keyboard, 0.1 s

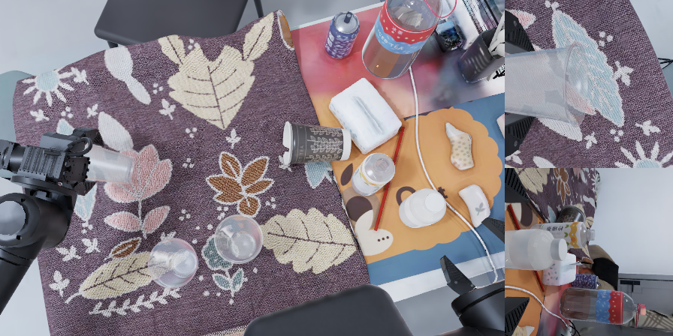R 392 919 106, -62 18 76, 77 0 63, 108. L -321 930 246, 5 98 20, 19 -20 96, 71. Camera 1030, 0 97 25, 100 0 0

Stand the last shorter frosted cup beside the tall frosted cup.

R> x1 L> r3 s13 i3 e2 j4 x4
